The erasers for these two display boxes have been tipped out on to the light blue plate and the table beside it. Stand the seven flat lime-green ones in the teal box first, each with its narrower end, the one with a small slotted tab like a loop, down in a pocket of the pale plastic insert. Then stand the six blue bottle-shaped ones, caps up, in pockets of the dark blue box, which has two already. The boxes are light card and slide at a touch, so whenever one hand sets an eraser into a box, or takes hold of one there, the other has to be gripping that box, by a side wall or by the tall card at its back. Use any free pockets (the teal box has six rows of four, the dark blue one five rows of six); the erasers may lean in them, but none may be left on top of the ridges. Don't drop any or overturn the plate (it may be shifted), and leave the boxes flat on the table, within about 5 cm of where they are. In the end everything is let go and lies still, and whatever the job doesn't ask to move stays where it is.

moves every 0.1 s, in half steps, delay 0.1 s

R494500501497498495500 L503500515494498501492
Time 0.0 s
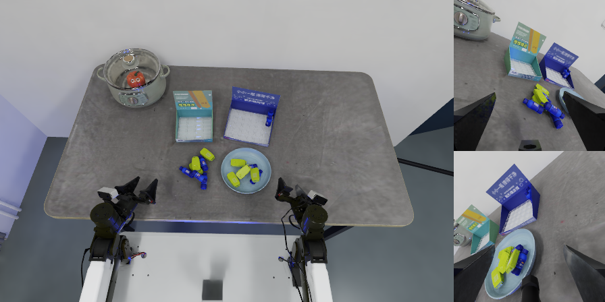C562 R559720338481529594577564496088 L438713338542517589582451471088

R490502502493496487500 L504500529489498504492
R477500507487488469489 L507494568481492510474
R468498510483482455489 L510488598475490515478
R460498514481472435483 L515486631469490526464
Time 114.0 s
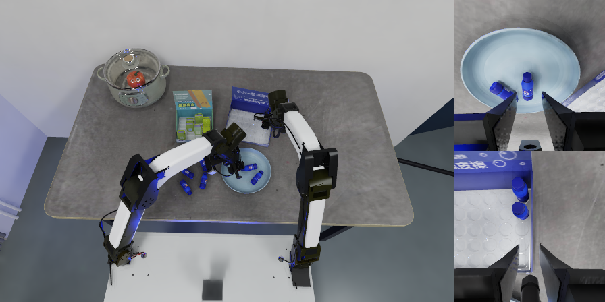C562 R551730401502593536597507477024 L517730360536593511474499597031

R503508497 L498506493
R503506497 L497504495
R503506497 L498502496
R503504497
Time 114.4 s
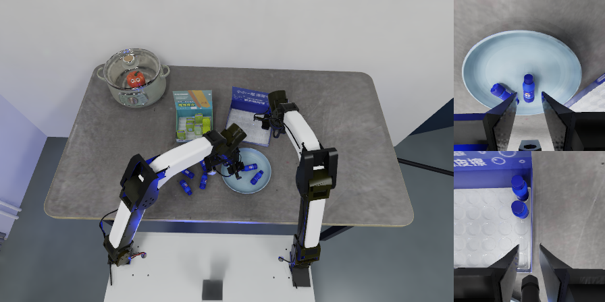C562 R551730401502593536597507477024 L517731359535593510474499597031

R503504497
R503506497
R503506497
R503504497
R501504498
R501504498
R501504498
R501504498
R503506500496500499500 L502510501
R503508503493500499500 L503520503
R505512509487500497500 L510540503
R507514513484500497500 L516554505500498497500
R510520513481500495500 L518552507
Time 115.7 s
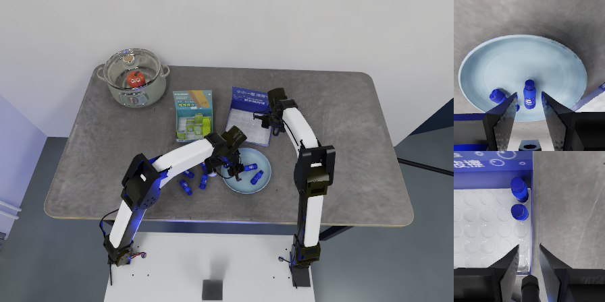C562 R552731403503595531597505477024 L518736359535593509474500597031

R510524510480500496500 L518542510
R508528506484500497500 L516526508
R507528503488500498500 L512518504
R505524504493500499500 L507508503501500498494
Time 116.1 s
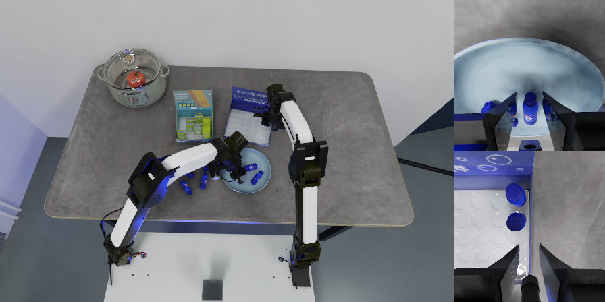C562 R553735406505597522597501476024 L520743360535593509473500596031

R503522503 L505504504501500498494
R503518500 L502502504500500500481
R502514501 L500502503500500500484
R502510501 L500500503500500500487
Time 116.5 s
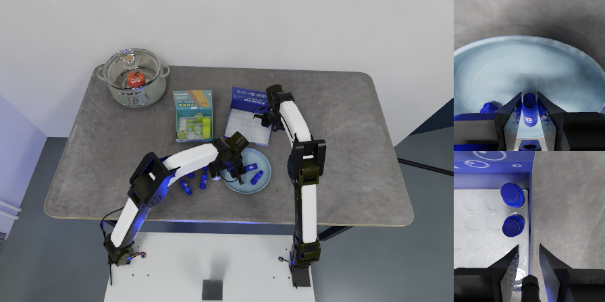C562 R553738407505598520597500476024 L520744360536593509473500596019

R501508498 L500498503500500500490
R501506498 L500498503500500500491
R501504498 L500498503500500500492
L502498504501500498492
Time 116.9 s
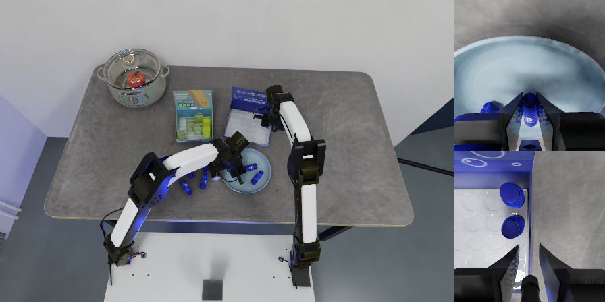C562 R553739407505598520597500476024 L520744360535593509474501596015

R501504498 L502498504
R501504498 L502498504
hold
hold
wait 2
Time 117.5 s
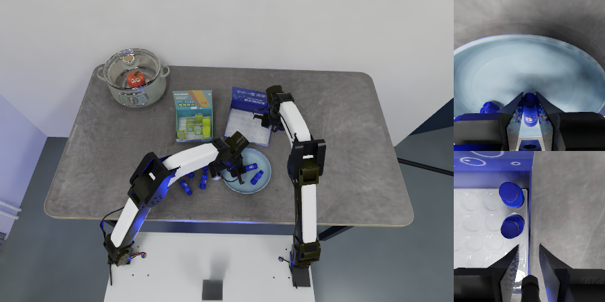C562 R553739407505598520597500476024 L521744360536593509474500596015

R500502500500500500490 L500492500
R500502500500500500490 L500482500
R500500500500500500487 L496462505506508499490
R500500500500500500492 L494446511513518497490
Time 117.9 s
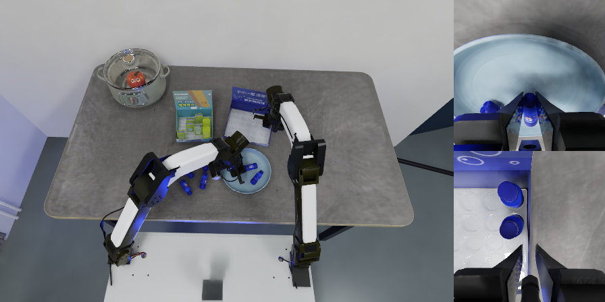C562 R553739407505598520597500476013 L520742360536593509474500597015

R500500500500500500495 L485438521529540496490
L478442531544556497490
R500498500500500500496 L469448542561574498490
R500496500 L468454549574584501490
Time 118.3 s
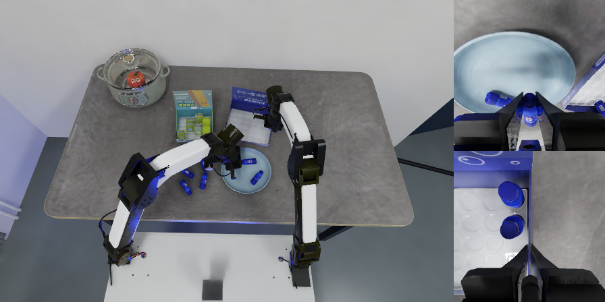C562 R553739407505598520597500476002 L517732364542589516499483598015

L470454553583588506490
L470450556591588509490
L471452554595584516490
L471454554597578520490
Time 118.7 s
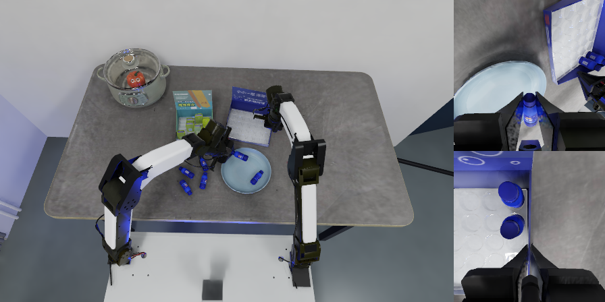C562 R553739407505598520597500476002 L510725372553579531546443568015

L470462556599572527490
L471468554601568531490
L473470555605564536490
L473470555606558540490
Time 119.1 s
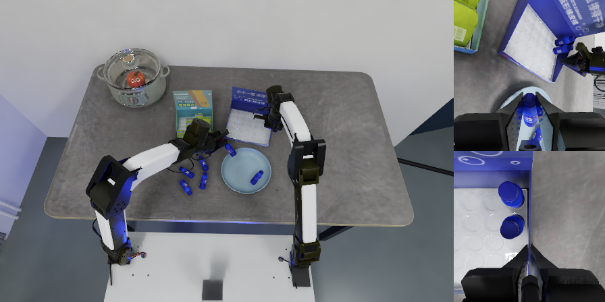C562 R553739406505598520597500476002 L503722381559565548573432503015

L473468555606552545490
L473468555606548547490
L492472561591538543490
L508482566578528538490
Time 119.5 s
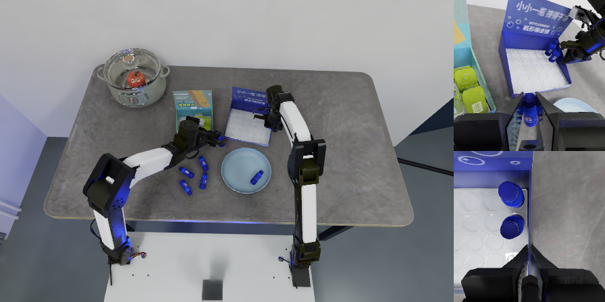C562 R553739407505598520597500476002 L497720390562548562578469446015

L541488577552518524490
L560490588534510515490
L571496586518504507490
L572508579507502503490
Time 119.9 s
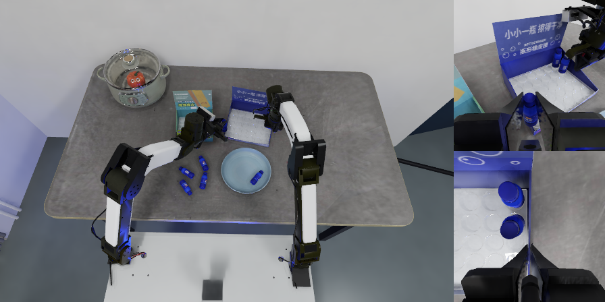C562 R553739407505598520597500476002 L505720405563538568574497432015

L562514566
L551514557
L541510544
L533510535
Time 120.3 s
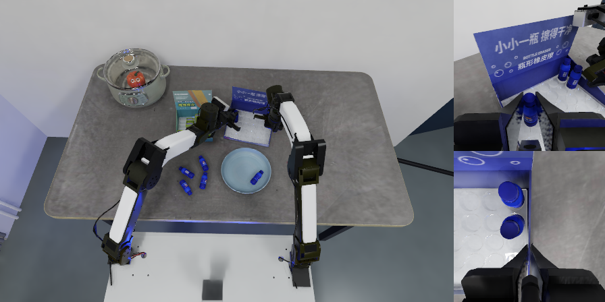C562 R553739407505598520597500476002 L516723417563538568573499432015

L524508522
L516504515
L511498509
L506496505
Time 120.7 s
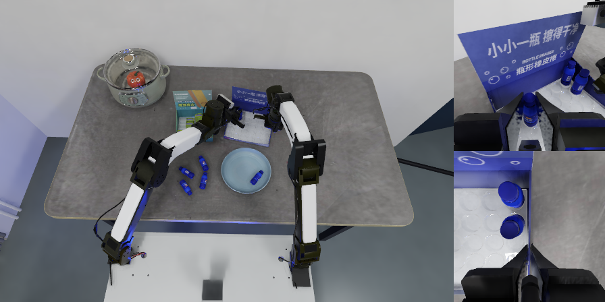C562 R553739407505598520597500476002 L520725421563538567573499432015

L503496503
L503498503
L503498503
L503498503
L503498503
L503498503
L503496503
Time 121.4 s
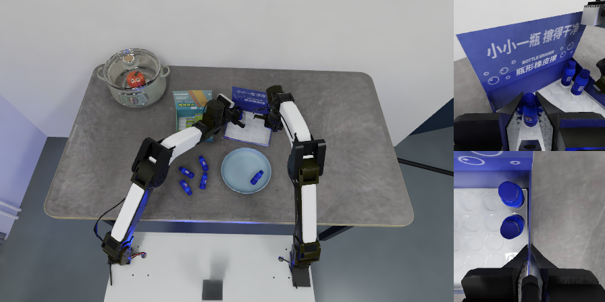C562 R553739407505598520597500476002 L520725421563538567573499432015

L503494503
L503494500
hold
hold
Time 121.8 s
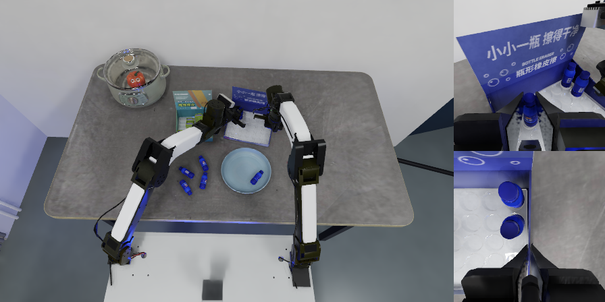C562 R553739407505598520597500476002 L521725422563537568573500432015

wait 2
L502502501
L502504501
L503508503502500501490
L503510505504500501490
L503514505
L502514504
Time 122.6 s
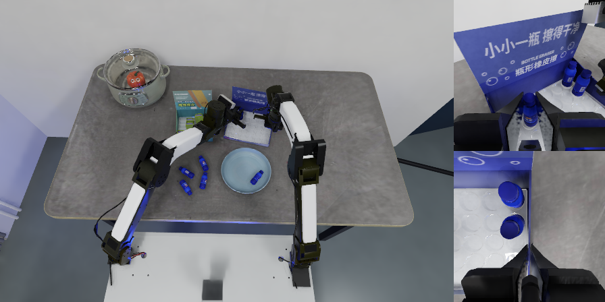C562 R553739407505598520597500476002 L521726422563537568573500432015

L502516501
L502516501
L500518500
L500518500
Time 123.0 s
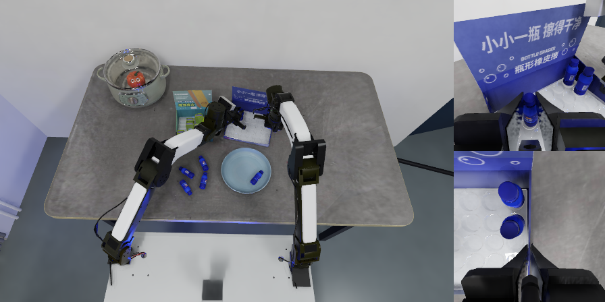C562 R553739407505598520597500476002 L521729422563536569573501432015

L500510500
L500506500
hold
hold
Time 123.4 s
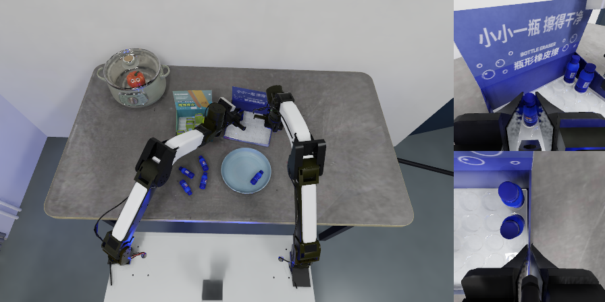C562 R553739407505598520597500476002 L521730422563536569573501432015

hold
hold
hold
L500502500499500502514
L498502499499500502507
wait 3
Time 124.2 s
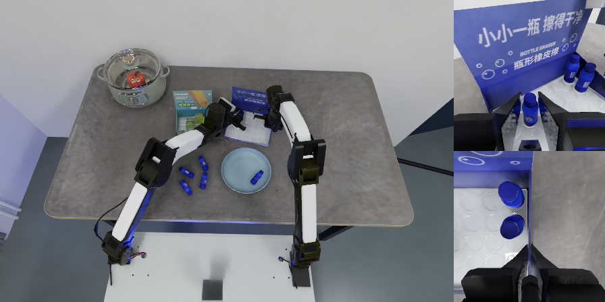C562 R553739407505598520597500476002 L521730422563536569573501432021

hold
hold
L498500499500500500507
L497498497500500500507
L489488488501500498505
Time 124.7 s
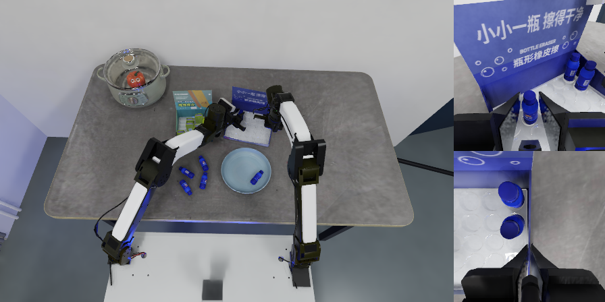C562 R553739407505598520597500476002 L521731422563537568573501432025

L481474479
L462456461495498496500
L448446447488496496500
L430454430464486491500
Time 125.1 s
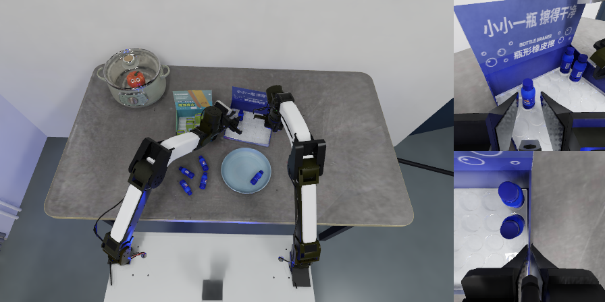C562 R553739407505598520597500476002 L517730417562540568573501432028

L421470420442480486500
L411494410416466483500
L408510404400456483500
L407522399393446485506
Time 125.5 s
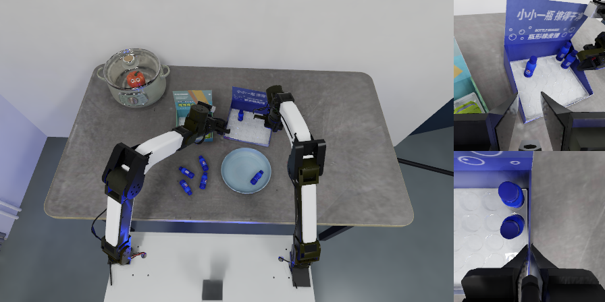C562 R553739407505598520597500476002 L501722401555560558582472451028

L407526396391440488506
L408526397395434492500
L408524397399430498500
L410526398402426503500
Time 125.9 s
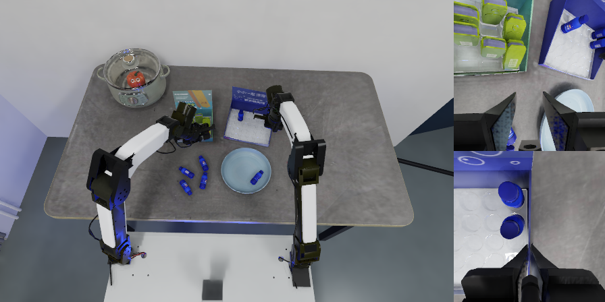C562 R553739407505598520597500476002 L485725386544584532588453502034

L410526398405424505500
L418524407416428509500
L427522415423434512500
L450514438443450510500
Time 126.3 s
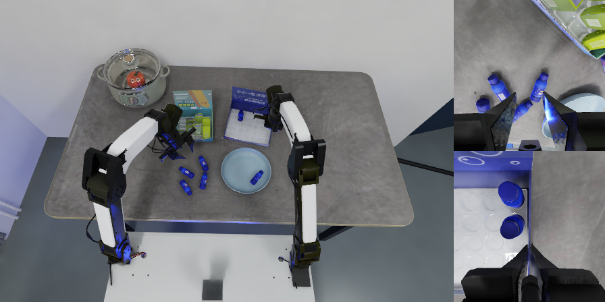C562 R553739407505598520597500476002 L467731367533594494571480568034

L467506455461466507500
L483500476481482505500
L493498487490492502500
L498498490496498502500
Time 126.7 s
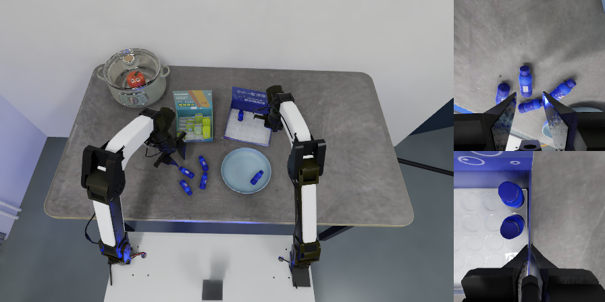C562 R553739407505598520597500476002 L462732361532593481557498582034

L498498493
L498498493
L498496493
L498496493
L498496493
L498496493
L498496493
L498498496
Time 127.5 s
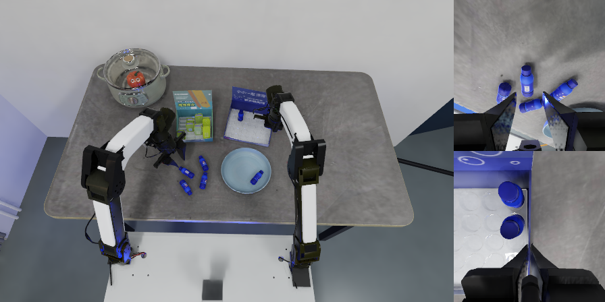C562 R553739407505598520597500476002 L462732361531593480557498582034

hold
hold
hold
L503508497499498502500
L504520495
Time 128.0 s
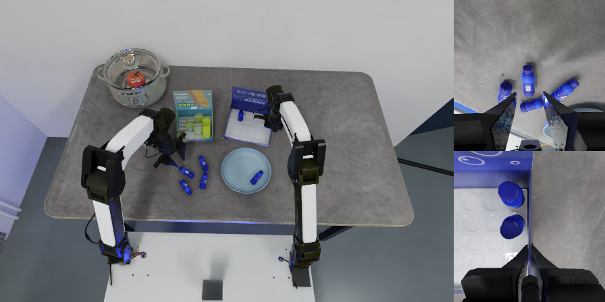C562 R553739407505598520597500476002 L461732360531593479557499582034

L508540494
L511554493500498500500
L512554494
L514546496
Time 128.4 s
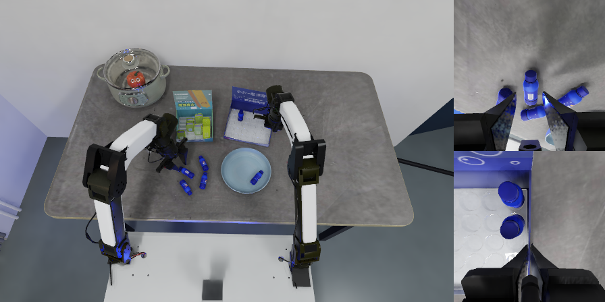C562 R553739407505598520597500476002 L463739358531593478556501583034

L511532499
L508522499
L503512500
L500508500
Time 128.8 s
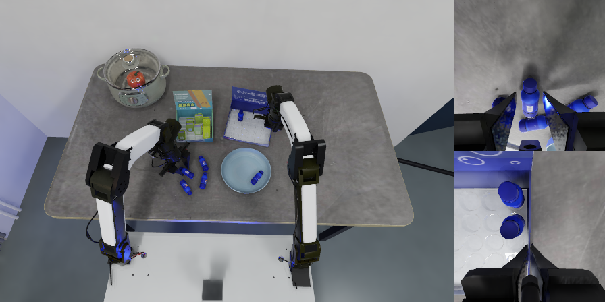C562 R553739407505598520597500476002 L464744358531593479556500583034

L500506500500498500483
L500504500500498500483
L500502500500500500483
L500498500500500500488
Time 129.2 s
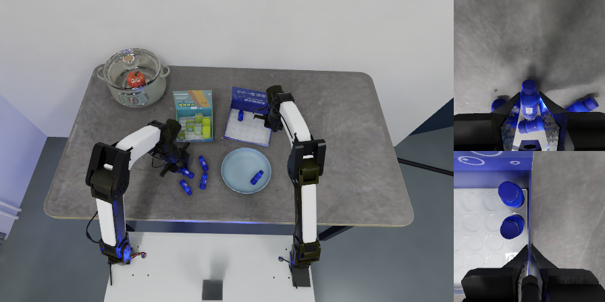C562 R553739407505598520597500476002 L465745358531593479555500583022

L500498500500500500488
L500500500500500500489
hold
hold
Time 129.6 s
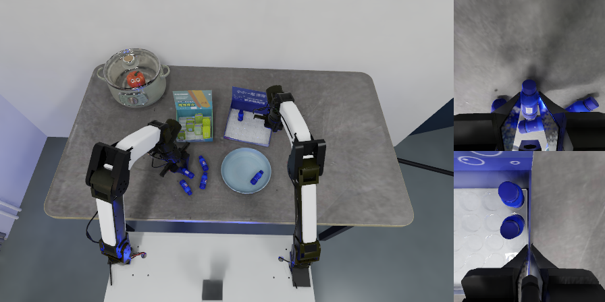C562 R553739407505598520597500476002 L464745358531593479555500583022

L500490500
L500482500
L506466505507506498490
L514454509514512496490
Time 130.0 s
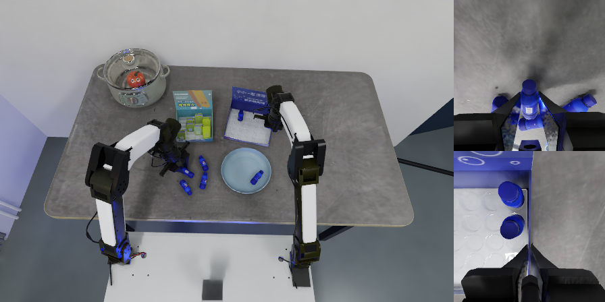C562 R553739407505598520597500476002 L465743358531593480555500583022

L530448520530530491490
L544450528546546488490
L561458542565562483490
L572464554579572482490
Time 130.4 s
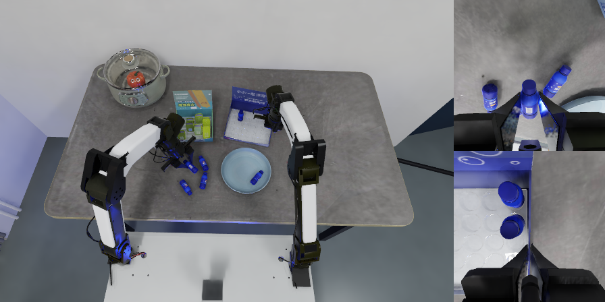C562 R553739407505598520597500476002 L471734361535593492570480569021

L579468562588576484490
L581466566591576486490
L582466567596572490490
L583468565599570493490
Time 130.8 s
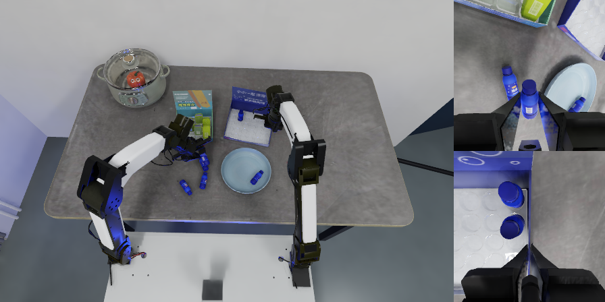C562 R553739407505598520597500476002 L485729369547586519586450513021

L585472567603566496490
L588472569606562496490
L587476568607556499490
L588474566607550502490
